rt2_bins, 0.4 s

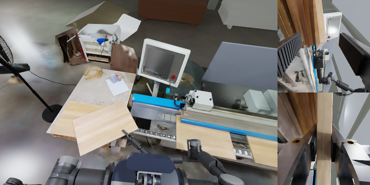R 415 187 136, 61 80 -1, 0 1 100, 15. L 159 532 123, 86 -49 15, -15 4 99, 58. Camera -54 42 1288, 63 3 -78, 8 -100 2

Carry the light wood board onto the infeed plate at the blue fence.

0 128 128 128 128 128 128 255 121 106 131 126 127 148 51
